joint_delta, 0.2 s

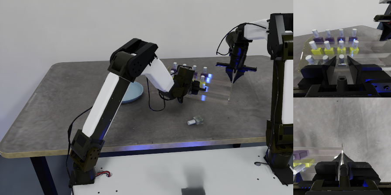R joints 1 111 91 -58 5 27, 417 -314 79, 17 -8 -98, -46 -89 0, 4. L joints -51 129 75 32 -22 -7, 425 -116 65, 82 -43 -37, -47 -89 -1, 34. Camera -478 156 581, 84 -7 -53, -9 -100 -1

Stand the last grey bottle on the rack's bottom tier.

R500500500500500500496 L500500500500500500501
